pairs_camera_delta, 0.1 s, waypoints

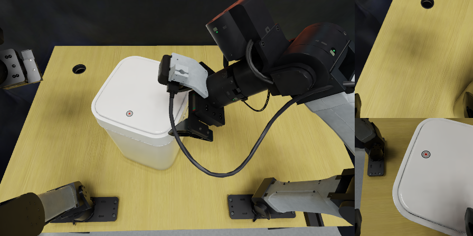R -2 -17 418, -72 29 63, 4 -89 45, 97. L -371 -90 485, -22 -3 98, 93 -31 20, 97. Camera 716, 1 -50 -86

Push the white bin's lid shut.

R: position x=+2 y=-4 z=-9 rotation rx=+1.0 ry=-1.5 rz=+1.3 grip=+1 | L: position x=+0 y=+0 z=+0 rotation rx=+0.3 ry=+0.4 rz=+0.4
